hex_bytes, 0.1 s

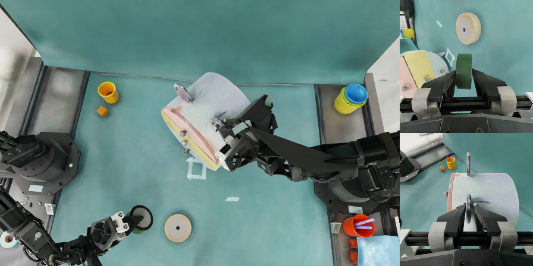R 54 601 251, -59 54 60, 71 0 70, 9. L -179 767 47, 66 66 36, -58 75 -32, 27. Camera 873, 0 93 37, 100 0 0

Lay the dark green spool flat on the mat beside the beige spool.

7FA80A804800800800FFF80282C8017ED7FB802FFF
